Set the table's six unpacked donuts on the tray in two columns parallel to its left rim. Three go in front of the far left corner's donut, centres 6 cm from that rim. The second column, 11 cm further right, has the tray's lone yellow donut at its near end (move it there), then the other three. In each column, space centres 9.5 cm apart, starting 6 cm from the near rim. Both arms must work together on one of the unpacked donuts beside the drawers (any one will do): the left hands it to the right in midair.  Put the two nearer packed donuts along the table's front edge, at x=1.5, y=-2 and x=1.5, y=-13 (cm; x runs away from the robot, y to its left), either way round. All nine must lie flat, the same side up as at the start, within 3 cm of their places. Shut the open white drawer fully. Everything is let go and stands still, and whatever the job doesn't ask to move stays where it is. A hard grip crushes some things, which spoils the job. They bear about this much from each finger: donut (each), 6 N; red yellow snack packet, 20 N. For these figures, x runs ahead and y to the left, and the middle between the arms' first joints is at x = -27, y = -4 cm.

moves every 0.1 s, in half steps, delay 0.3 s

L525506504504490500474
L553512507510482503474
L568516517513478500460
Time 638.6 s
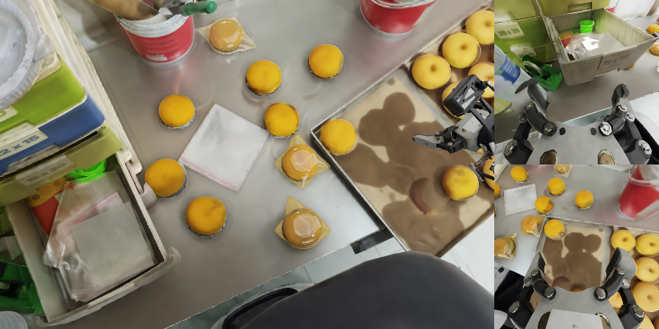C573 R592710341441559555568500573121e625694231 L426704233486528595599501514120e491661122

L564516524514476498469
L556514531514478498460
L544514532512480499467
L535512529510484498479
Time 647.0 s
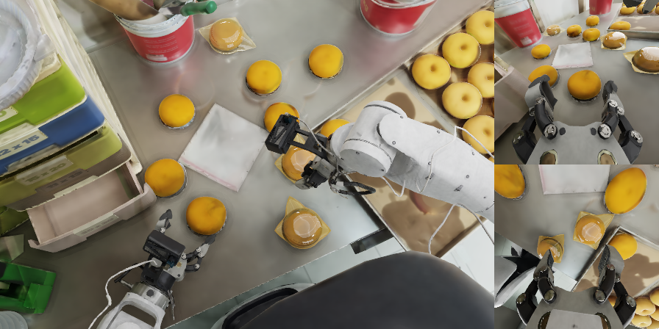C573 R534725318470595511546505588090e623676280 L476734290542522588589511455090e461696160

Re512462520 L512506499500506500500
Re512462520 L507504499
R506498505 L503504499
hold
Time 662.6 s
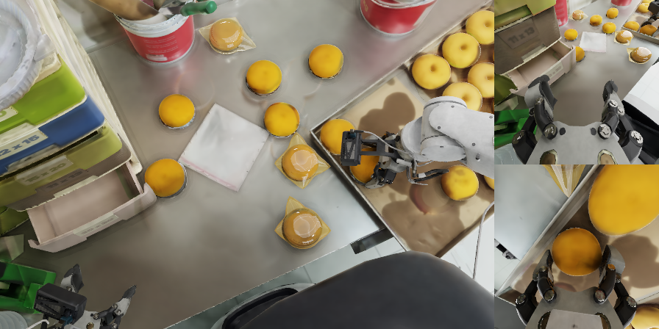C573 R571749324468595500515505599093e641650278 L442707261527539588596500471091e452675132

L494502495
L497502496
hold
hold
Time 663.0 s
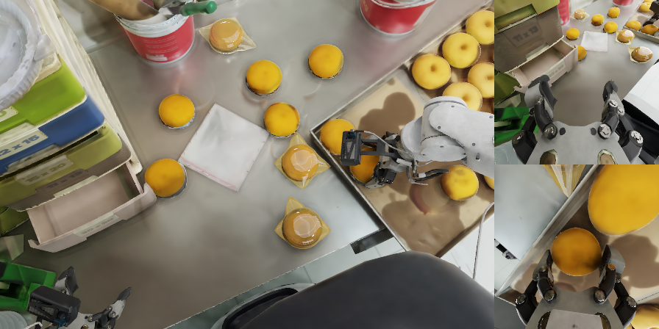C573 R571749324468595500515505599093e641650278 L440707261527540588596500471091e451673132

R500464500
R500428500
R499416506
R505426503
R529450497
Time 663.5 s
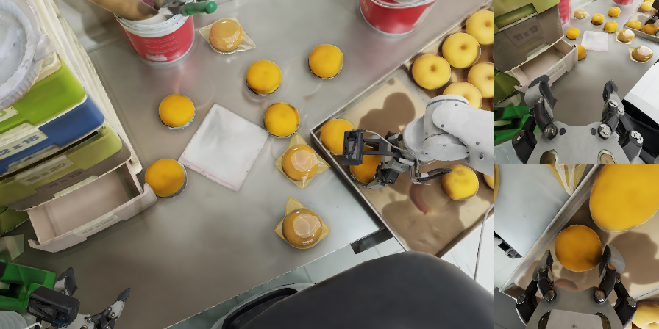C573 R572743323469595499515506599093e642647276 L440707260526540588596500471091e451673131

R547466492504500505500
R560486488504502505500
R571502480501502503500
R572508478501502503500
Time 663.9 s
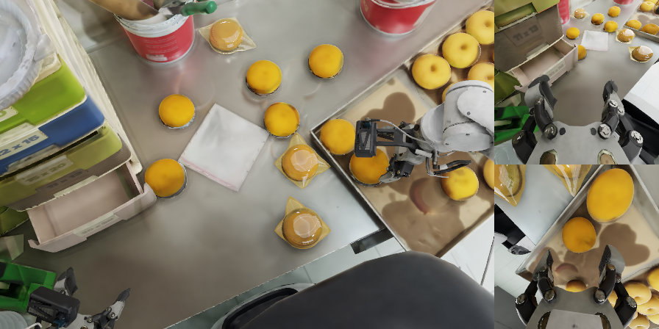C573 R577731323467594501515504599093e647640271 L440707260527540588596500471091e451673131

R573506481
R572508478501502503500
R573508481
R575512480501502503500
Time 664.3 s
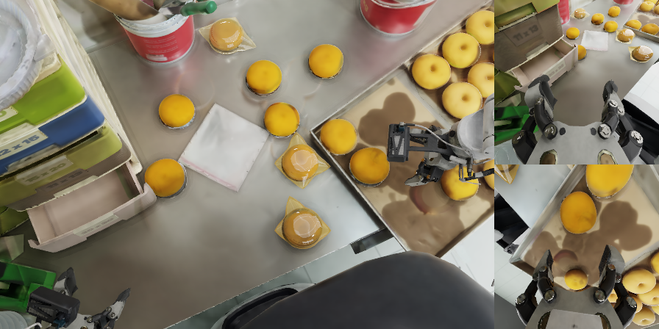C573 R590731320464593503515503599093e651632263 L440707260527540588596500471091e451673131

R572514483e501464485
R546512485e497474496
R539512486500502500500
R537512490
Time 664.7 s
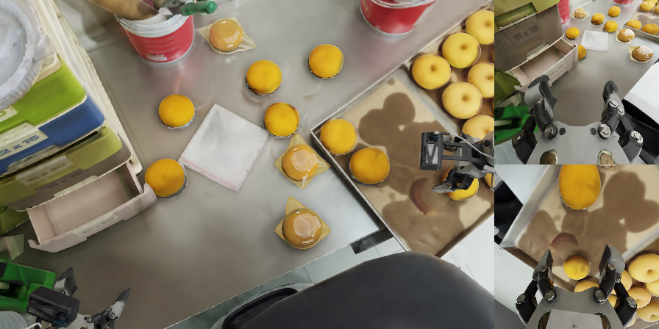C573 R604733317461592505516501599093e652626258 L440707260527540588596500471091e451673131

R547516488502502501500
R524510492
R522508493499502502496
R521508495
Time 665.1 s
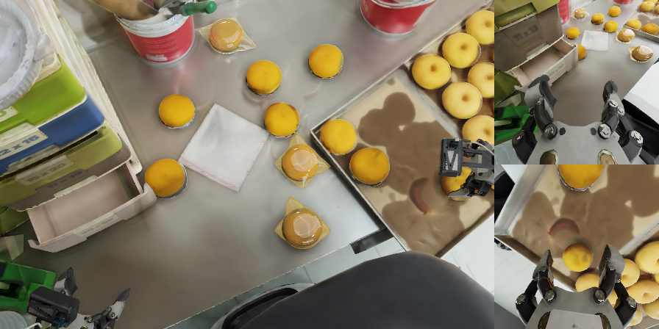C573 R612735315460591507516500599093e652622257 L440707260527540588596500471091e451673131

R524510492
R518510491
R514508494
R514506494
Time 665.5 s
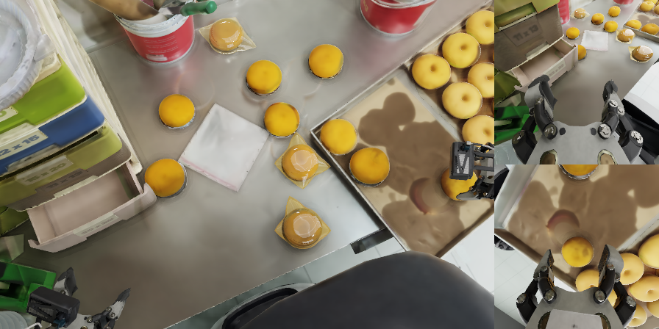C573 R616736315459591507517500599090e652622256 L440707260527540588596500471091e451673131

R512506495
R513508496500500500500
R512506495e495492509
R505504496e495492509
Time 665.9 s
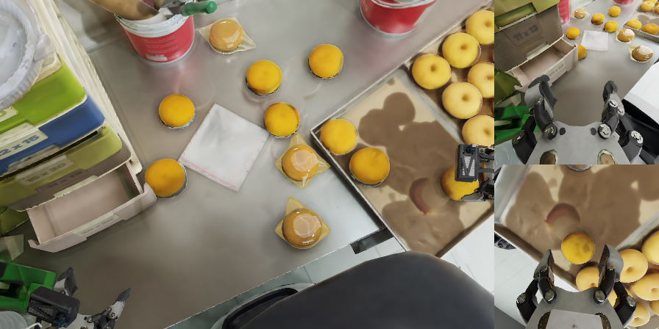C573 R619737314459591507517500599090e652621256 L440707260527540588596500471091e451673131

R502502496
hold
hold
hold
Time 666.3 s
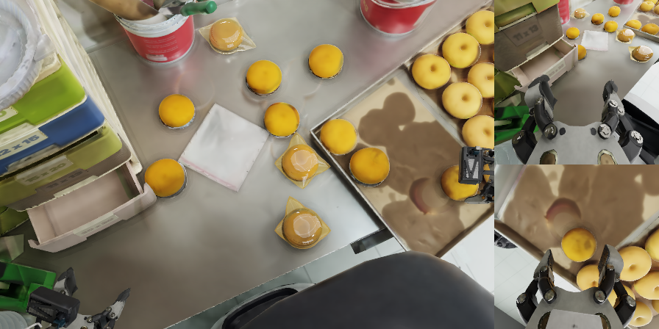C573 R620738313459591507517500599090e652621257 L440707260527540588596500471091e451673131

R499516502
R496530503
R496540498499500502500
R496540498
R499538497
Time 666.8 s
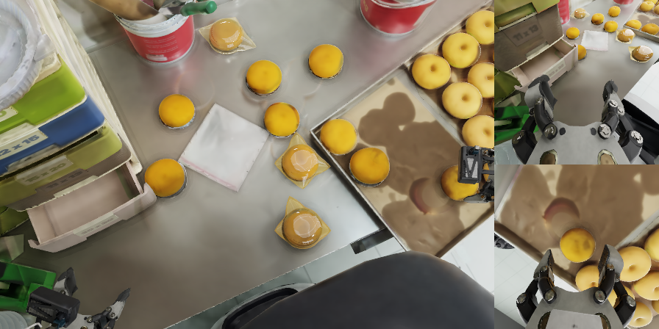C573 R620740314459591507517500599089e652622258 L440707260527540588596500471091e451673131

R496536498
R498522499500500500495
R499508497500500500495
R502502496500500500494
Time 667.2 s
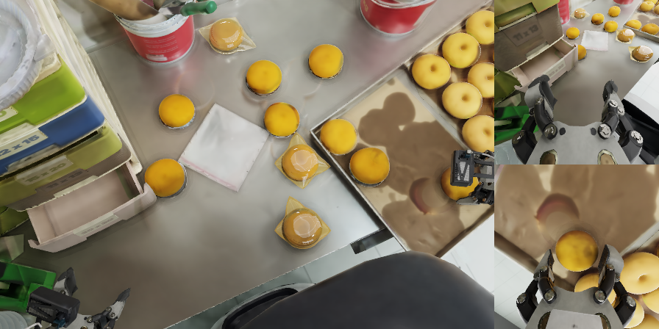C573 R619748315458591508517500599089e651627261 L440707260527540588596500471091e451673131

R500502496498500499494
R500502496498500499494
R499502497500500500494
R498502499500500500494
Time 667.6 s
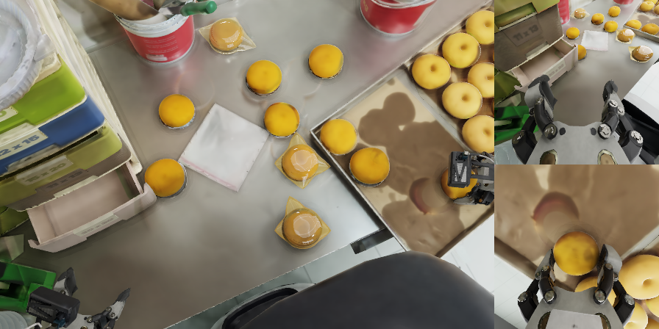C573 R619748314458591508517500598082e651628262 L440707260527540588596500471091e451673131

R499502497500500500494
R499500497499500502494
R498500499499500502495
hold
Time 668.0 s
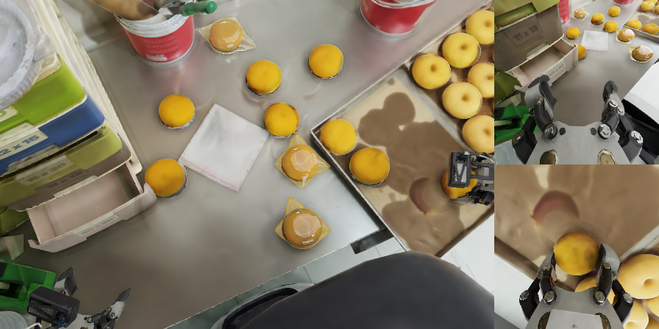C573 R619749314459591508517499598076e651628262 L440707260527540588596500471091e451673131

hold
R502502501500500500507
R502480501
R500460500
R497434505
R495422509
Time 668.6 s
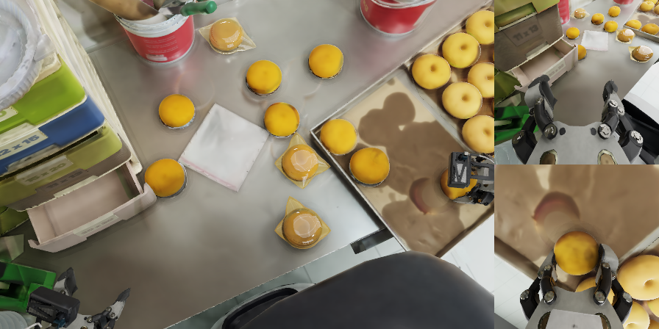C573 R619748313458591507517501599074e651626261 L440707260527540588596500471091e451673131

R497448510
R495480509e496484500
R496494503e497492505
hold
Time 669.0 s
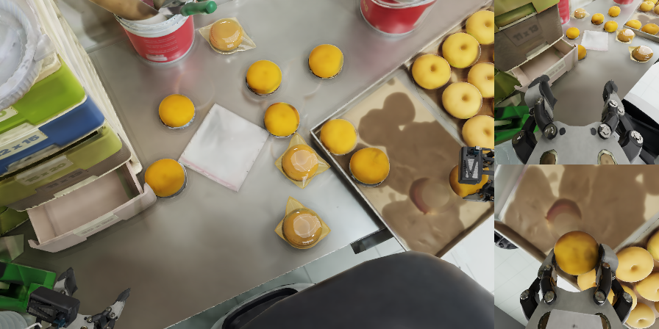C573 R620736314458591507517500598074e652620257 L440707260527540588596500471091e451673131

R498496504
R496498503
R496498503
R498498504
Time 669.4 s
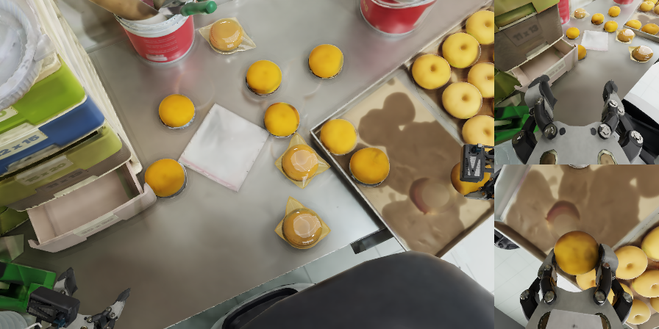C573 R619736314458590507517500598074e651619257 L440707260527540588596500471091e451673131

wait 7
R501498480500512500500
R504496462500524500500
R508504445496530498500
R505508451496532498500
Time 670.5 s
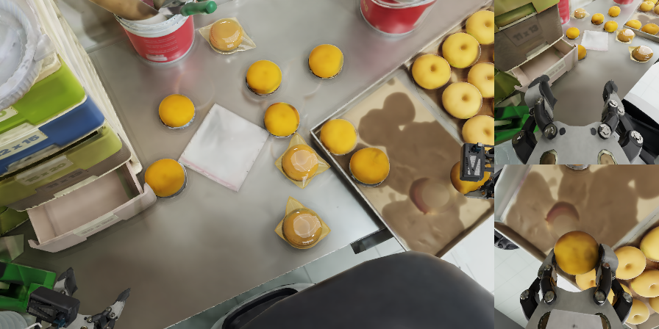C573 R619735314458590511521498598074e651617256 L440707260527540588596500471091e451673131

R502524461496518500500
R502536470
R500532482
R501528489
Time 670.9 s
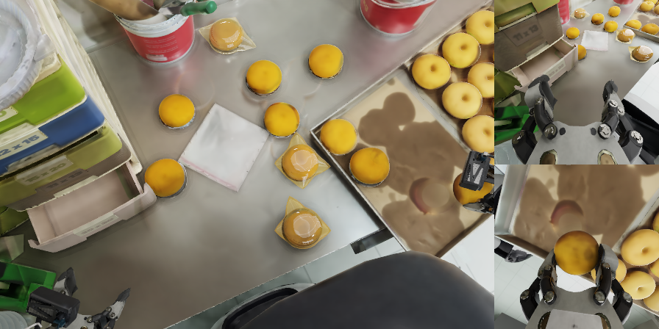C573 R620737306461590517540499592074e651613253 L440707260527540588596500471091e451673131

R500526496
R501524494
R502520496
R502516496
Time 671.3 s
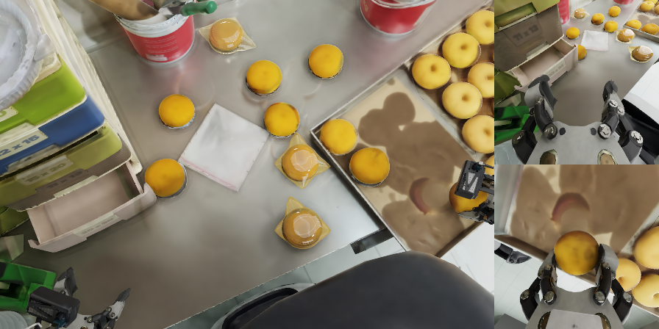C573 R620743304461590517540500592074e651616255 L440707260527540588596500471091e451673131

R502514496
R503516495
R503516495
R500512496
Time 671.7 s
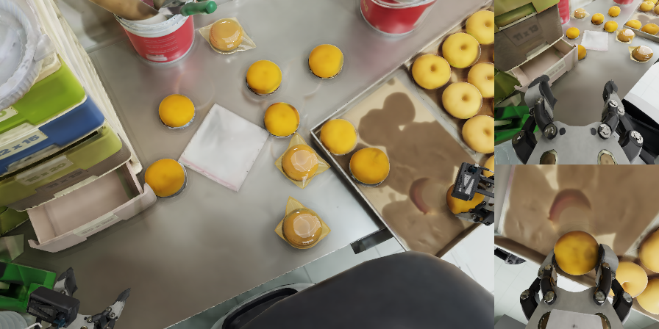C573 R620746304461590517540500592074e651618257 L440707260527540588596500471091e451673131

R500506496501500498514
R502504496501500498511
R501502494498500499506
R501502494
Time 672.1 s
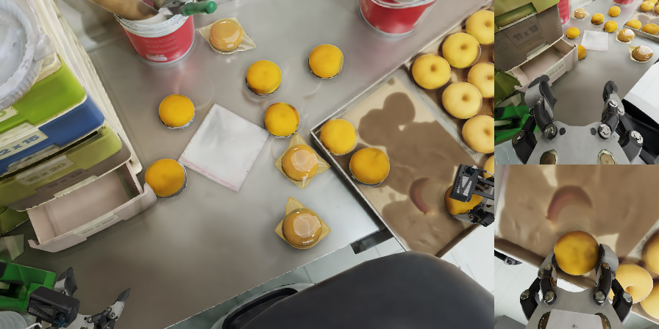C573 R620748305461590518540499592078e651620257 L440707260527540588596500471091e451673131

R500502496
R500502496
hold
hold
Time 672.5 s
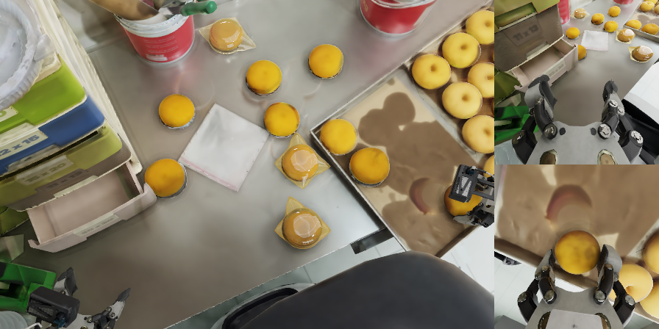C573 R620748304461591517540499592085e651620257 L440707260527540588596500471091e451673131

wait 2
R500464500
R500428500
R495418515
R490426520
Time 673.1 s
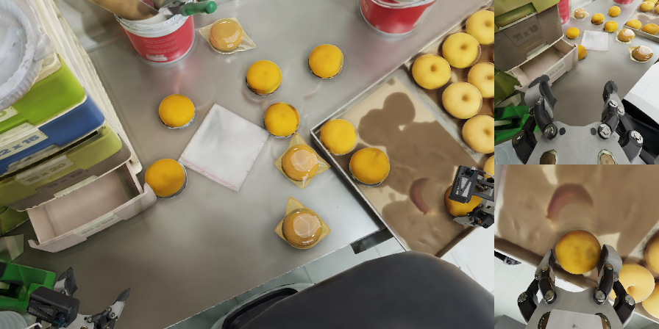C573 R620746303462591516540501592085e651617256 L440707260527540588596500471091e451673131

R475448536504502502500
R465468552504506502500
R452484559502506501500
R449492560502504501500
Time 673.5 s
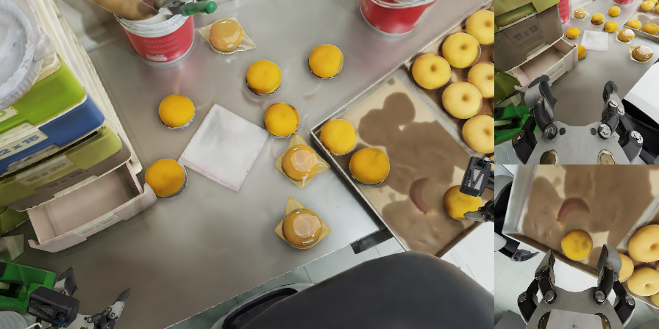C573 R619732306462591517541500591085e650611252 L440707260527540588596500471091e451673131

R448494563504504502500
R453496566504506502500
R451496565504506502500
R451496565504506502500e498538535
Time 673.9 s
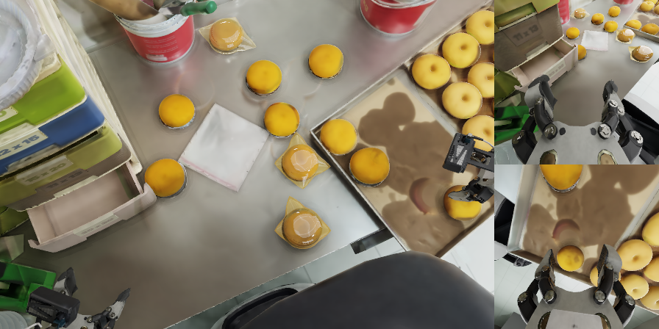C573 R610731316463591518545501589085e651615255 L440707260527540588596500471091e451673131

R451494565504506502500
R455498562502506501500
R452498563502506501500
R451494565504506502500
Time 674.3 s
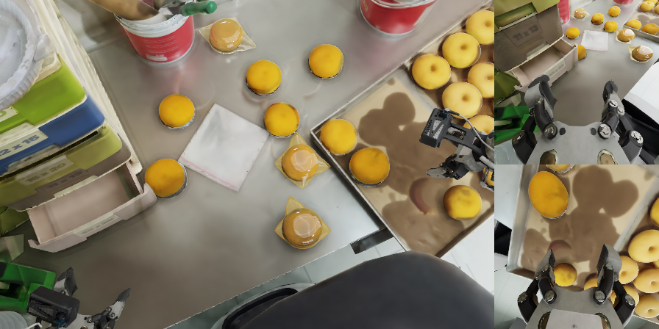C573 R600731328464591521550500587085e651623261 L440707260527540588596500471091e451673131

R448492566503506504500
R451494565503508504500
R450492567504508502500
R449492564502506501500
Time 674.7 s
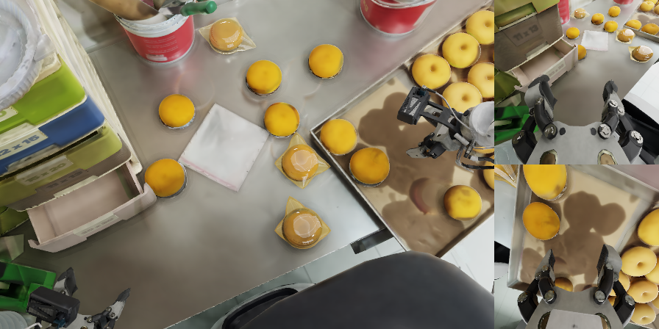C573 R591732339465591521553501585085e649634267 L440707260527540588596500471091e451673131

R448492566504506502505
R450492567504508502505
R451492565503508504500
R450492567503508504500
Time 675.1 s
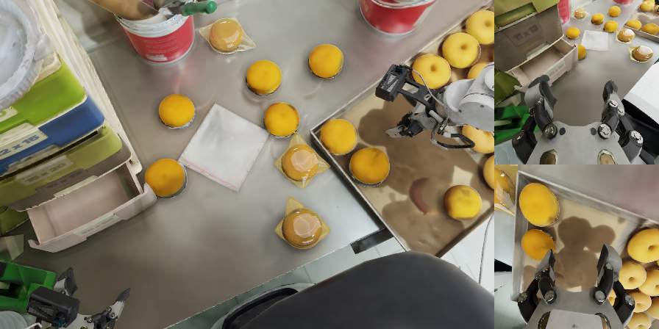C573 R582732350466591523557500582086e643646275 L440707260527540588596500471091e451673131

R453492566504508502500e448556536
R449490564504508502500e442552535
R450494562501508503500
R452494563501508503500
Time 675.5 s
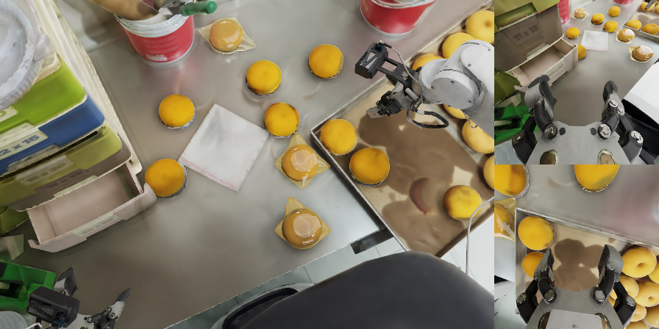C573 R573732363468591526561499579089e634657282 L440707260527540588596500471091e451673131

R452492563503508504500
R451496560502506501500
R451496560500506500500
R452492559502506501500
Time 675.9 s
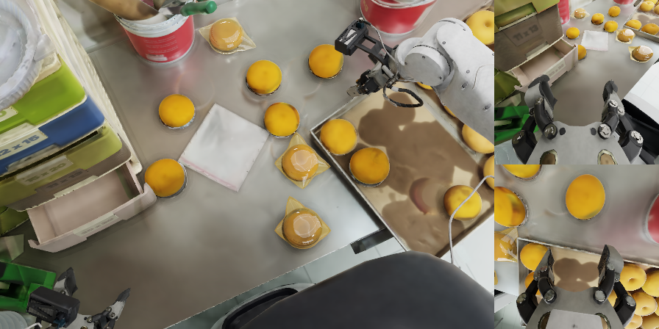C573 R563732374468591528566500575089e622664290 L440707260527540588596500471091e451673131

R472492537
R477498531501504503500
R478502534500506500500
R474500534
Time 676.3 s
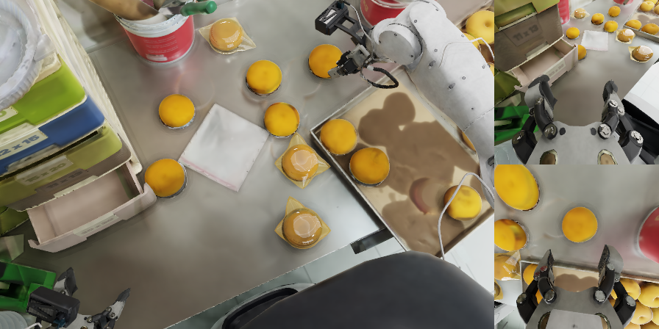C573 R555732384469591529568500573089e608665296 L440707260527540588596500471091e451673131

R482496522
R493506514
R496514512
R495514509500502500500
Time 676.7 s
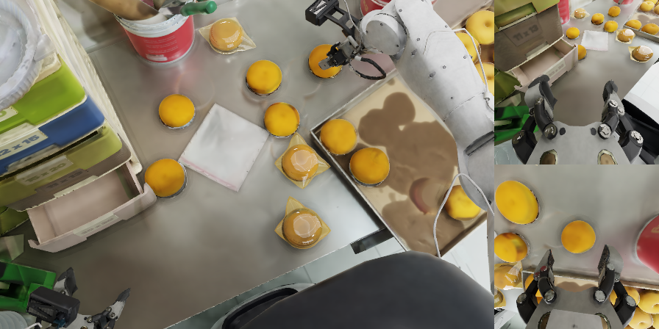C573 R551733389470591529570500572089e601665299 L440707260527540588596500471091e451673131

R496508507
R496506507
R496508507
R496508507
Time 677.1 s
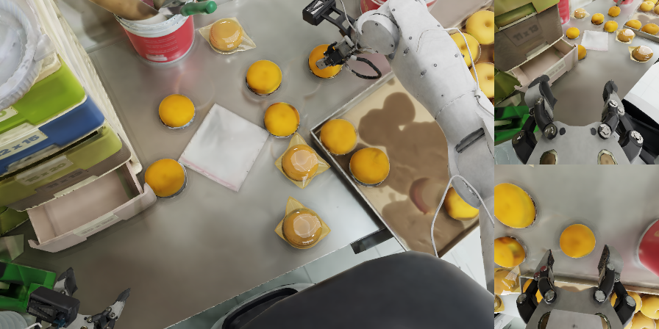C573 R550736390470591529570500571089e597665300 L440707260527540588596500471091e451673131

R496508507
R499502506
R498498504
R500496504
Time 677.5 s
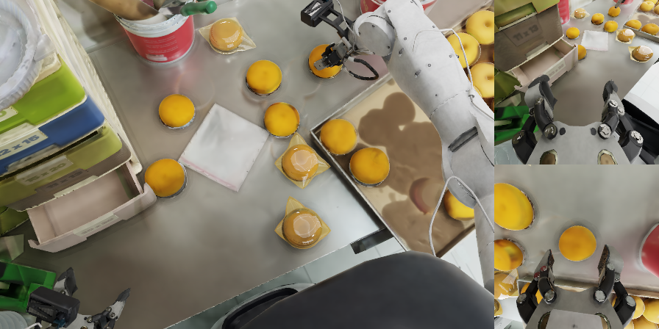C573 R550739391470591529570500571089e595665300 L440707260527540588596500471091e451673131

R500496504
R500496504
R498494504
R498496504
hold
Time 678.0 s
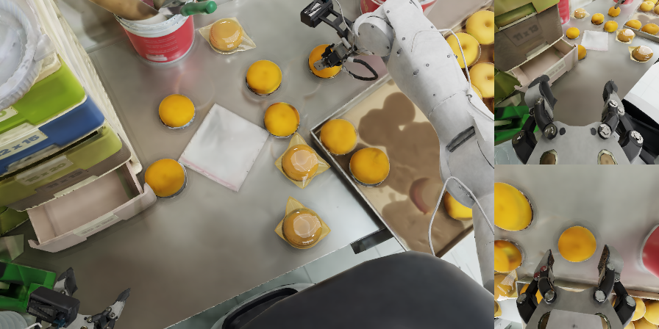C573 R550739391470591529570500571089e594665300 L440707260527540588596500471091e451673131

hold
hold
hold
R500516500
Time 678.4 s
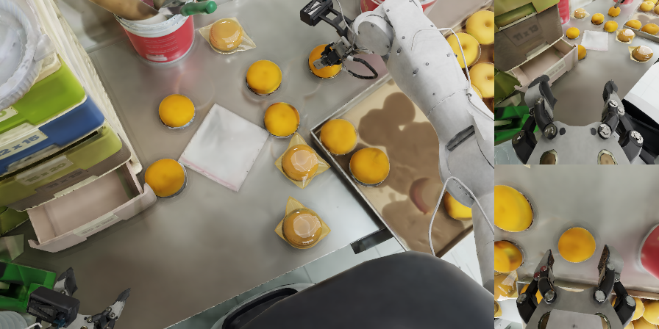C573 R549738391470591530570500571089e594665301 L440707260527540588596500471091e451673131

R498532499
R499540497
R500542496
R499538497
R498534499
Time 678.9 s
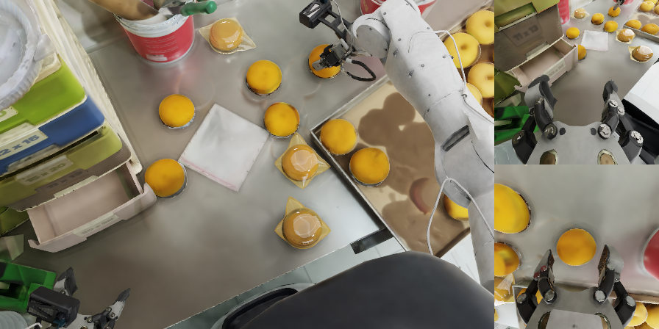C573 R549743392470591530570500571089e591665301 L440707260527540588596500471091e451673131

R498520499500502500495
R501506498500502500495e501504498
R501502498500500500494
R503502499500500500494
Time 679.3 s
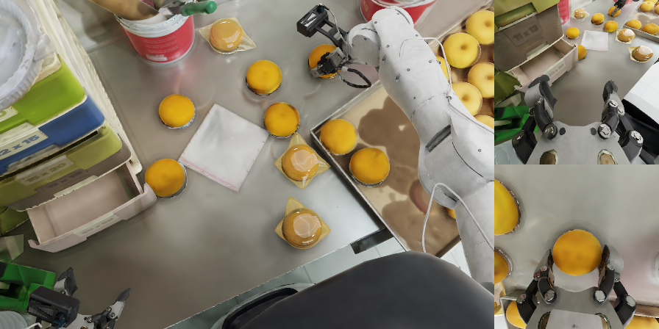C573 R549749391470591530571500571088e586666301 L440707260527540588596500471091e451673131

R503502499500500500494
hold
hold
hold
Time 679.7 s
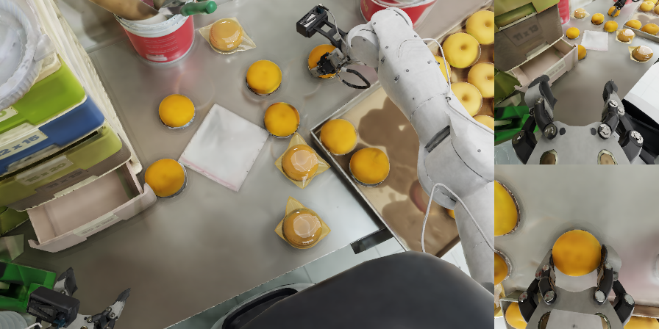C573 R549749391470591530570499571081e586666301 L440707260527540588596500471091e451673131

hold
R501482498
R501462498
R496436503
R495422502
R495448504
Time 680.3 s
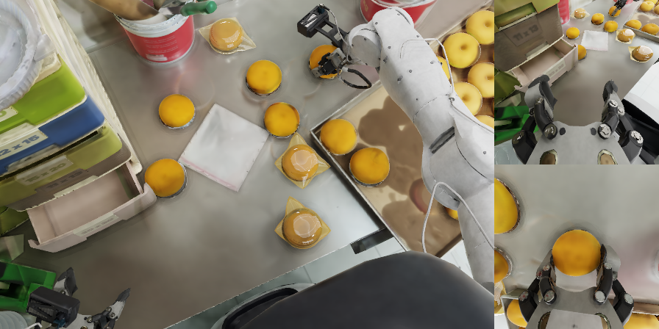C573 R549746391471591530571499571080e590666300 L440707260527540588596500471091e451673131

R495480504
R497496501
R497496501
R497496501
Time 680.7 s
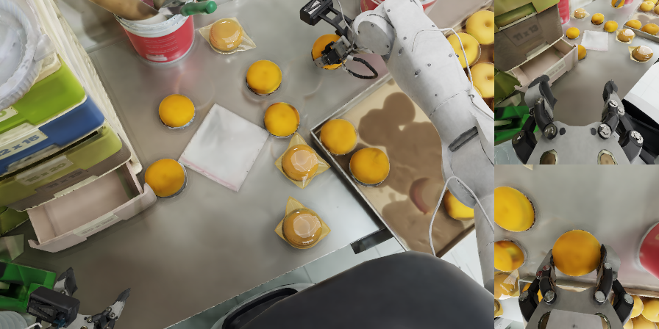C573 R549737391470591530570499571080e595665300 L440707260527540588596500471091e451673131

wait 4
R499498502500500500495
R499498502500500500495
hold
R500502500500500500507
